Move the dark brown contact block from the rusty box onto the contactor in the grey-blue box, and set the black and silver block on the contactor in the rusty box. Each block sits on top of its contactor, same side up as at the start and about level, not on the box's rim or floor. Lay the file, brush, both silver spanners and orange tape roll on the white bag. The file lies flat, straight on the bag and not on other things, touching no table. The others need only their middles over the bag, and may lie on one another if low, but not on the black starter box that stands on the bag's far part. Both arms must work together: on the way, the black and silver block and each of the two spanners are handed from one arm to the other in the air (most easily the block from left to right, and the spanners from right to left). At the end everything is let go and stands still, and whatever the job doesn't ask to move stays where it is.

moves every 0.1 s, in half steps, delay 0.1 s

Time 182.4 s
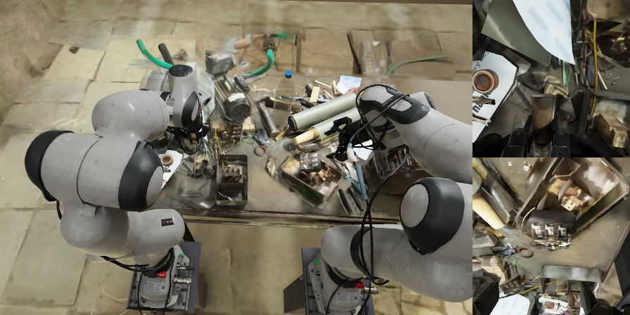C559 R583726397444582512494510401089e596609289 L461739411498600499599502512023e446609312

L418514485505502496490
L409516484507502497490
L422514485507502497490
L418516485507502497490
L414516483
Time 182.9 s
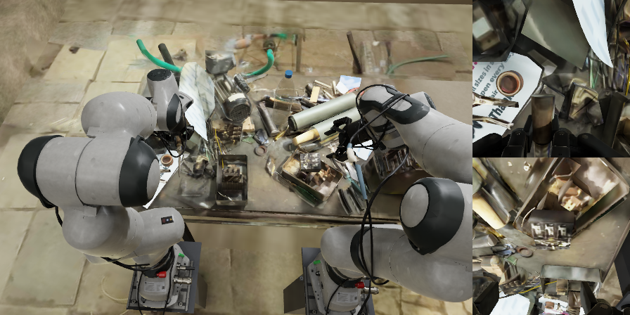C559 R583726397444582512494510401089e596609289 L447742409499600499599501513023e444609311

L404518484505502499490
L418516485
L415518486
L412522486
L405526487504502500490
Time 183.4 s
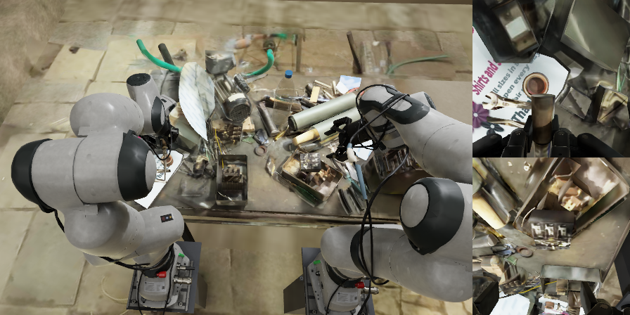C559 R583726397444582512494510401089e596609289 L433744408500600500599500514023e442609312

L418526488
L417532490
L418538492
L411544493
L424540494
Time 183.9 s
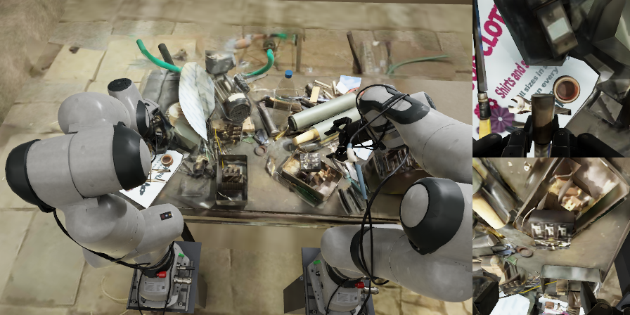C559 R583726397444582512494510401089e596609289 L418747407500600501599500515023e439609315

L428552496
L430560500
L427570505
L439560505
L448568508
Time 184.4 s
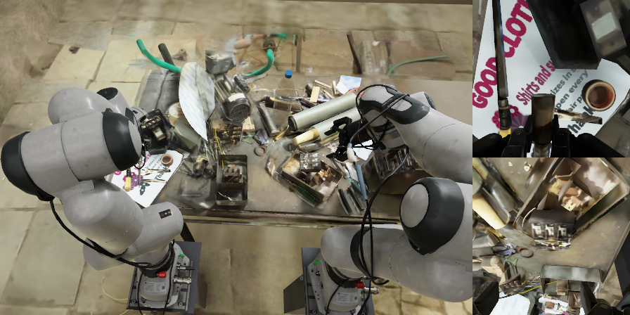C559 R583726397444582512494510401089e596609289 L405756405499600501599500515023e433610322

L462570509
L469570509
L474566508
L477550507
L481542507
